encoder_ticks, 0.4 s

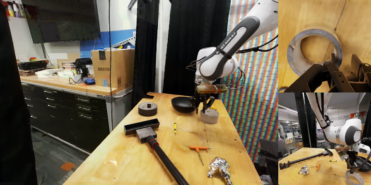R joints 0 17 -19 -131 8 147 35, 508 -173 47, 1 0 -100, 86 50 0, 34. Camera 385 609 420, 54 -78 -32, -83 -55 -4
2051,2241,1835,562,2142,3717,2441,34

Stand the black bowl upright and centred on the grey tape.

2080,2284,1846,799,2024,3478,2384,34
